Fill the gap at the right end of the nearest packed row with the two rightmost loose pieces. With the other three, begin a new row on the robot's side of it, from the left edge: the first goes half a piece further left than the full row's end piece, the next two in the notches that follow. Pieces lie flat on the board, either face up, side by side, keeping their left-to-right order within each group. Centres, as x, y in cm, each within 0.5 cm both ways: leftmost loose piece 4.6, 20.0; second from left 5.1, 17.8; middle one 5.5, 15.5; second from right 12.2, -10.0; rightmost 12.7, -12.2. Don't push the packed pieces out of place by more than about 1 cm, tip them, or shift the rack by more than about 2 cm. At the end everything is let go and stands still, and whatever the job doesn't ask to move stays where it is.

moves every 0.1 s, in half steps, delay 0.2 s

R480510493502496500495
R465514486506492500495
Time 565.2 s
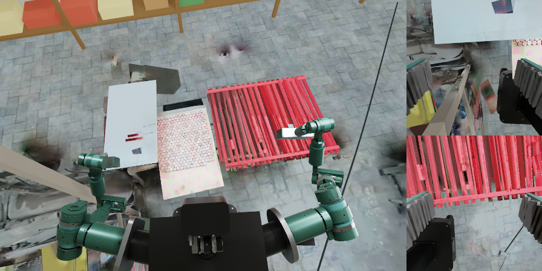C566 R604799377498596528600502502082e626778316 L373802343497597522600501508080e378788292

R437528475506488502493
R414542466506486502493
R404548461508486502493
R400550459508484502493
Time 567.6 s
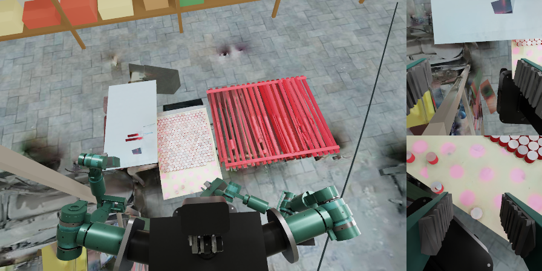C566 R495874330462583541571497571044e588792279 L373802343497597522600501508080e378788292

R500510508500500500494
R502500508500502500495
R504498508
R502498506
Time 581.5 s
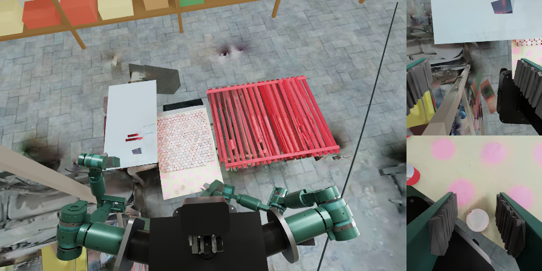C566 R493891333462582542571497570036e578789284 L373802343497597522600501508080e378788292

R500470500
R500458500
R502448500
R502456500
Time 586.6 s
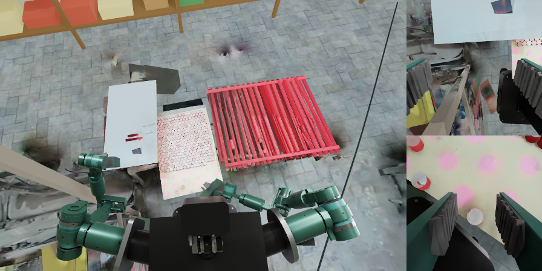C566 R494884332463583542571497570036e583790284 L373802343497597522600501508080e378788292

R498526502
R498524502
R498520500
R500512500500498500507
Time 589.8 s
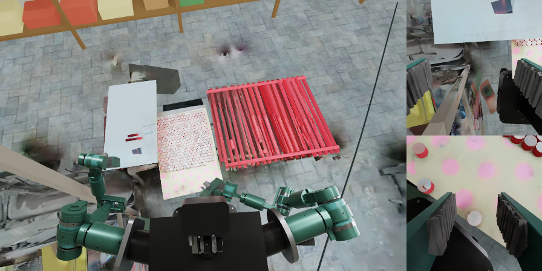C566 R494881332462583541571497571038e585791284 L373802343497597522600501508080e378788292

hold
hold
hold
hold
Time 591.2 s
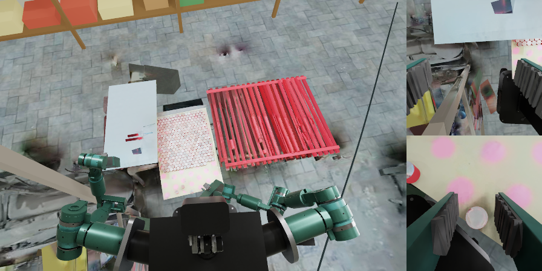C566 R494891332463583541571497571033e579789285 L373802343497597522600501508080e378788292

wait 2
R500502500500500500493
R500504500500500500493
R500502500500500500485
R500500500500500500486
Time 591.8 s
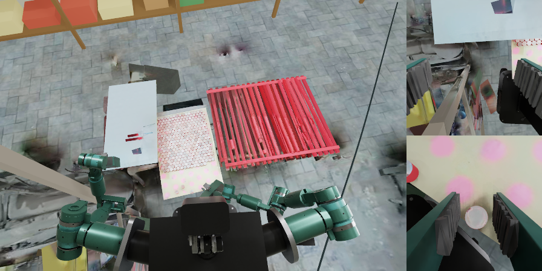C566 R494891332463583541571497571030e579789285 L373802343497597522600501508080e378788292

R500500500500500500493
R500502500500500500495
R500502498500500500495
R500500500500500500495
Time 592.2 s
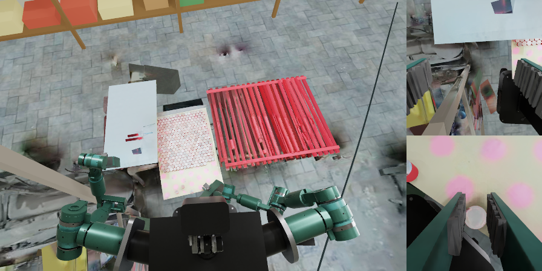C566 R494892332463583541571497571020e578789285 L373802343497597522600501508080e378788292

R500500500500500500505
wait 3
R502484506500500500490
R503466514
R512464549500500500504
R516466581
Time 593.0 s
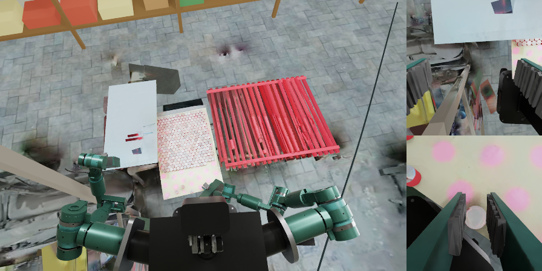C566 R494889333462583542571497571019e580789286 L373802343497597522600501508080e378788292

R519476601
R521486607
R519492603
R517498595
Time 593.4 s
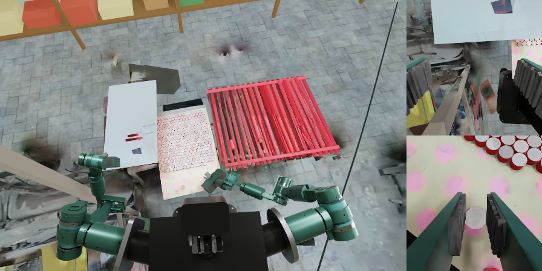C566 R497883350462583541571497571019e584787298 L373802343497597522600501508080e378788292

R512502575
R509508559
R504516534
R501518516
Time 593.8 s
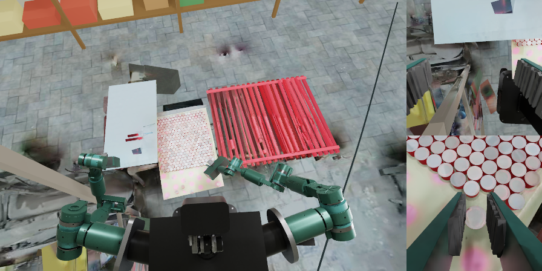C566 R501884369463583542571496571019e581781310 L373802343497597522600501508080e378788292

R500510504
hold
hold
hold
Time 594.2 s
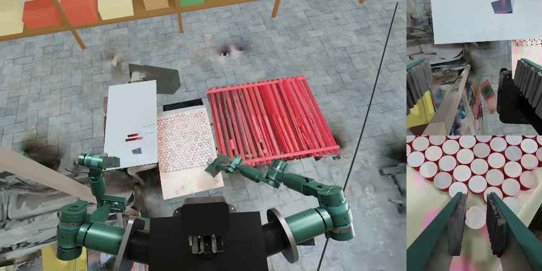C566 R502887372463583542571496571019e575777314 L373802343497597522600501508080e378788292

hold
R500508500
R498514498
R498512498
R500512498
R498508500
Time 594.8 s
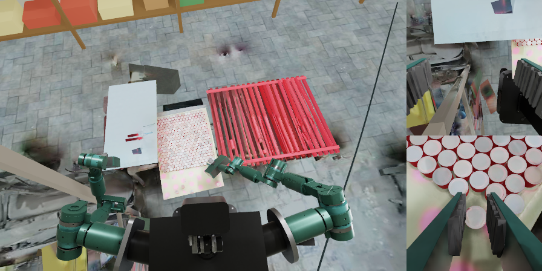C566 R502889371463583542571496571019e572776314 L373802343497597522600501508080e378788292

R496504500
R498504498498502502514
R502502498498502502505
R510502491
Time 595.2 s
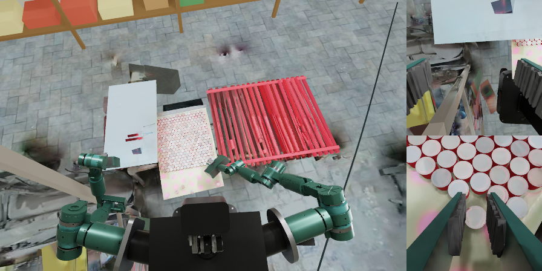C566 R501890372462583542570496571022e569775313 L373802343497597522600501508080e378788292

R519502483
R525506477502496496489
R529508473500498498489
R513504489500500500479
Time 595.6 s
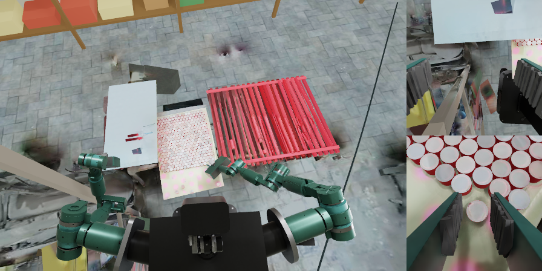C566 R503890369462582542571498570024e575779310 L373802343497597522600501508080e378788292

R498504504500500498481
R492500510500500500490
R490498509
R492500510
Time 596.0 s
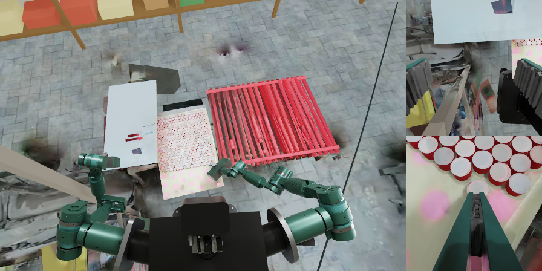C566 R505891368462583542571497570000e578781308 L373802343497597522600501508080e378788292

R490498509
R490498509
R490498509
R494498508
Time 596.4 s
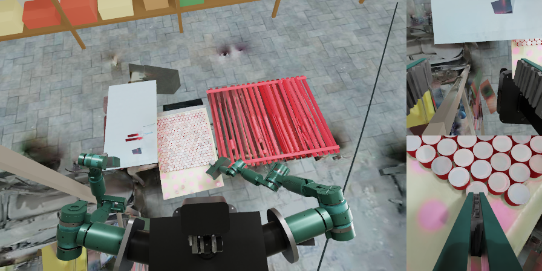C566 R503891370462583542571497571000e574778311 L373802343497597522600501508080e378788292

R494498506
R496500502
hold
hold
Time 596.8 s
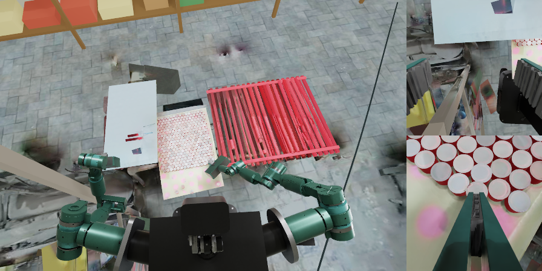C566 R502890371462583542571497571000e570776312 L373802343497597522600501508080e378788292

hold
hold
R504484496
R506464492
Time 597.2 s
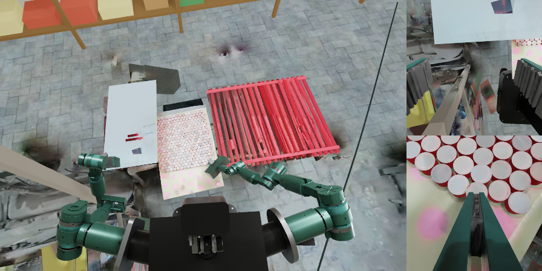C566 R502890371462583542571497570000e571777311 L373802343497597522600501508080e378788292

R522448463502498496514e606556453
R531440439500498496509
R538458416500498496511
R541472402500500500507
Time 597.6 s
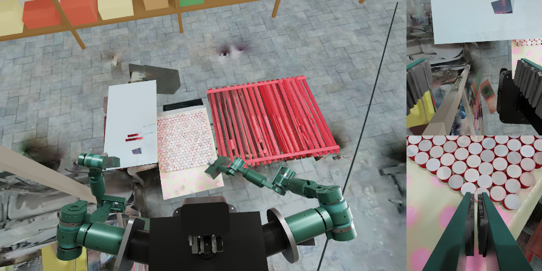C566 R503880366462582542571498570007e586784305 L373802343497597522600501508080e378788292

R537494404500500500513
R534510414500500498510
R527526433498500498512
R518534453500500500509
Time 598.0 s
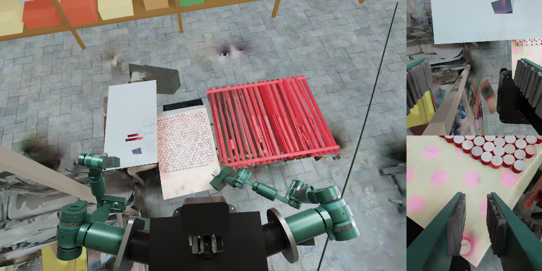C566 R510876347462582542571497570021e600791291 L373802343497597522600501508080e378788292

R509530476e497506470
R502524492
R500512500
hold
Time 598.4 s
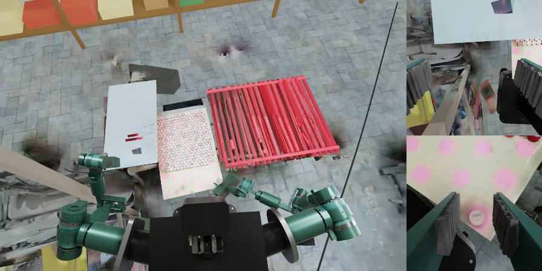C566 R514882338462583542571497570030e603793283 L373802343497597522600501508080e378788292

hold
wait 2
R502508500
R502516502
R502524504
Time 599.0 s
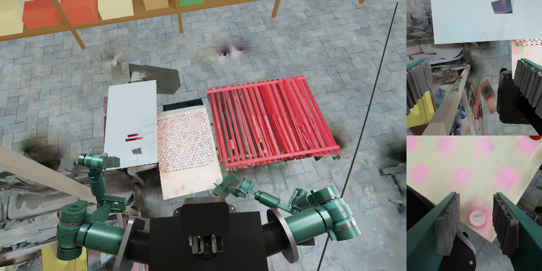C566 R514883338462583542571497570030e602793283 L373802343497597522600501508080e378788292

R502528504
R502526502
R502522500
R500514500500500500496
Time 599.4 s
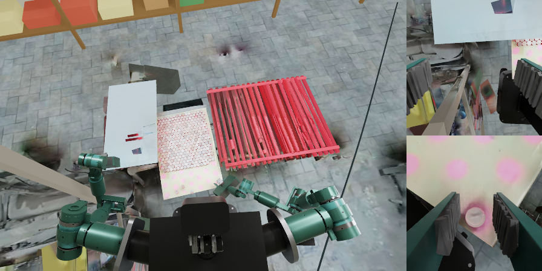C566 R514889339462583542571497570030e600793283 L373802343497597522600501508080e378788292

R500508500
R500504500500500500483
R500502500500500500484
R498500502500500500491
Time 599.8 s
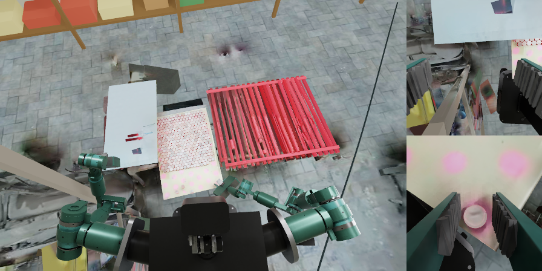C566 R514891339462583542571497570026e599793284 L373802343497597522600501508080e378788292

R500500500500500500494
R500500500500500500494
R500500500500500500494
R498480510500502500504
R497460520
R487462559500504500500
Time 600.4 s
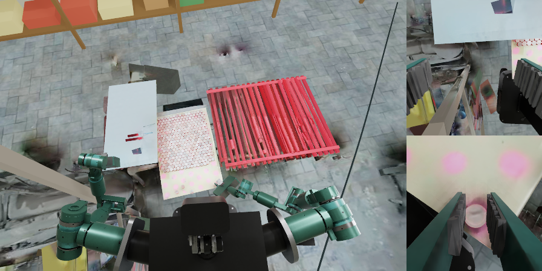C566 R514891339462583542571497570020e598792285 L373802343497597522600501508080e378788292

R479468599500506500500
R474478613500508500500
R472488613500508500500
R475498595502506502500
